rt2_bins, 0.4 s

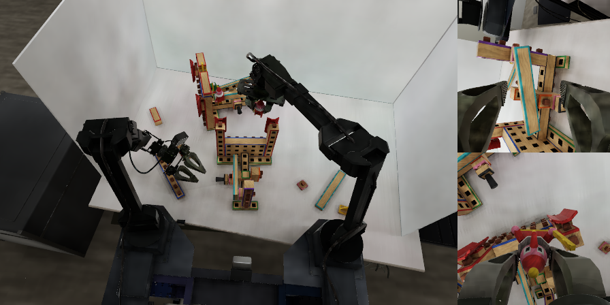R 392 -35 276, 14 -3 -99, -28 -96 -1, 33. L 187 153 164, -34 -84 -41, -14 48 -87, 57. Camera -197 31 996, 50 3 -87, 7 -100 1

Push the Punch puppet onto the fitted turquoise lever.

0 121 146 127 128 124 132 255 127 120 127 115 130 132 39
